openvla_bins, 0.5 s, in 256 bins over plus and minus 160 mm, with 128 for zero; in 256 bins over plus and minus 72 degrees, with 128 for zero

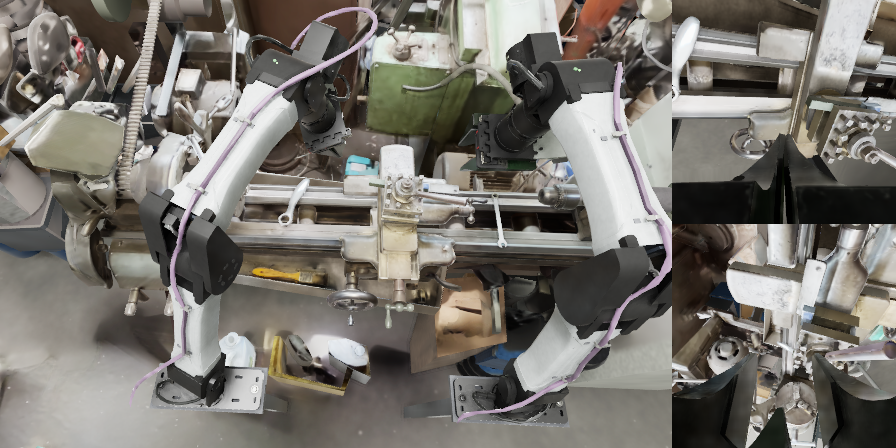R 240 -125 721, -5 19 98, -2 98 -19, 45. L 3 -140 744, 24 5 97, 94 -26 -22, 0. Camera 817, 0 -44 -90

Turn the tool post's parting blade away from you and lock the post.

126 154 169 110 131 128 169 128 128 128 128 128 128 0
